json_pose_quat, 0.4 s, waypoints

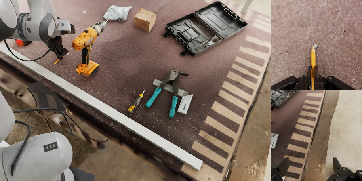R 345 -470 395, 49 -2 -87, -4 -100 1, 88. L 541 514 24, 1 1 -100, -24 -97 -1, 7. Camera -2 0 854, 50 9 -86, 30 -95 7
{"right": {"position": [0.345, -0.470, 0.395], "rotation": [0.007, 0.967, -0.016, 0.253], "gripper": 0.088}, "left": {"position": [0.541, 0.514, 0.024], "rotation": [0.005, -0.993, 0.120, -0.006], "gripper": 0.007}}

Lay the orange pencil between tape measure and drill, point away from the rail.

{"left": {"position": [0.540, 0.512, 0.021], "rotation": [0.001, -0.993, 0.117, -0.004], "gripper": 0.000}}
